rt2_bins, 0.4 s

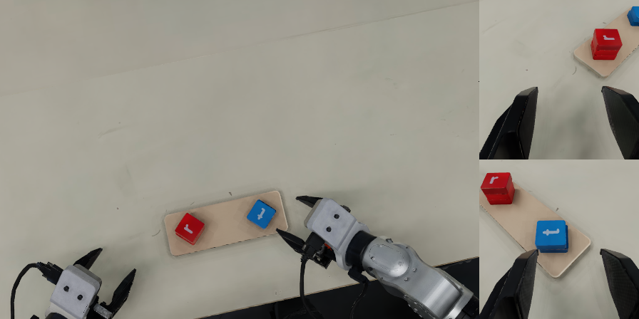R 244 -108 52, 61 62 -50, 71 -70 -1, 51. L 229 152 69, 62 -62 -47, -70 -71 1, 52. Camera 108 0 1013, 24 -5 -97, -21 -98 0

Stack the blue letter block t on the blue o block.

0 120 98 130 126 127 127 95 128 128 128 128 128 128 93
